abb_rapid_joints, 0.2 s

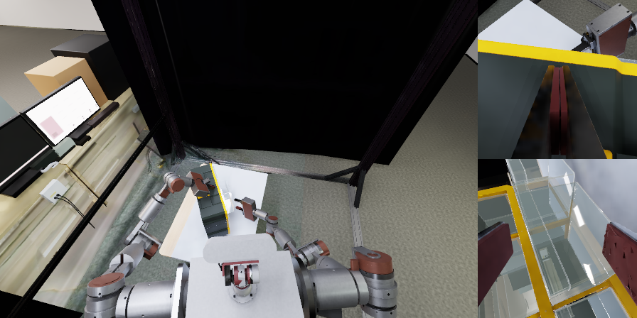R joints 129 -98 -109 -18 113 33 -19, 640 5 90, 61 73 -31, -36 -10 -93, 60. L joints -127 -80 129 -92 -50 74 23, 622 144 331, 26 -63 -73, -92 -39 0, 0. Camera -121 0 1387, 67 -2 -74, -6 -100 -3
T_ROB_R: MoveAbsJ [129.5,-98.5,-108.6,-17.6,113.0,33.2,-19.0], vmax, fine, tool0;
T_ROB_R: g_MoveTo 59.7;
T_ROB_L: MoveAbsJ [-127.2,-79.8,128.9,-91.7,-49.6,74.2,23.0], vmax, fine, tool0;
T_ROB_L: g_MoveTo 0.0;

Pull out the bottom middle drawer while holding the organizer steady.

T_ROB_R: MoveAbsJ [128.2,-97.5,-109.3,-20.2,111.7,33.1,-17.1], vmax, fine, tool0;
T_ROB_R: g_MoveTo 60.2;
T_ROB_L: MoveAbsJ [-127.3,-79.9,129.1,-91.6,-49.4,74.5,22.8], vmax, fine, tool0;
